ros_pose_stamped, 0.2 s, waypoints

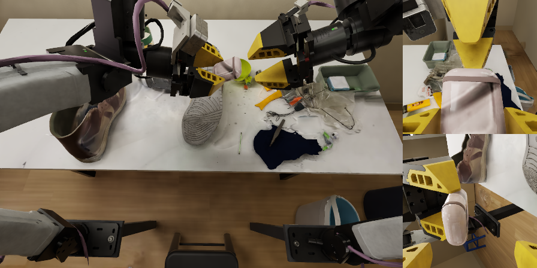R 319 -98 254, -4 90 -43, -5 -43 -90, 60. L 317 -23 243, 2 -98 -22, -100 -3 2, 45. Camera 57 2 542, 39 1 -92, 2 -100 -1
right_pose: {position: {x: 0.3193, y: -0.0983, z: 0.2539}, orientation: {x: -0.845, y: 0.012, z: 0.031, w: 0.534}}
right_gripper: {position: 0.0600}
left_pose: {position: {x: 0.3174, y: -0.0227, z: 0.2427}, orientation: {x: 0.564, y: -0.540, z: 0.443, w: 0.442}}
left_gripper: {position: 0.0453}

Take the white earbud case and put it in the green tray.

right_pose: {position: {x: 0.3155, y: -0.0946, z: 0.2650}, orientation: {x: -0.840, y: -0.005, z: 0.011, w: 0.542}}
right_gripper: {position: 0.0594}
left_pose: {position: {x: 0.3176, y: -0.0225, z: 0.2429}, orientation: {x: 0.564, y: -0.538, z: 0.444, w: 0.442}}
left_gripper: {position: 0.0405}
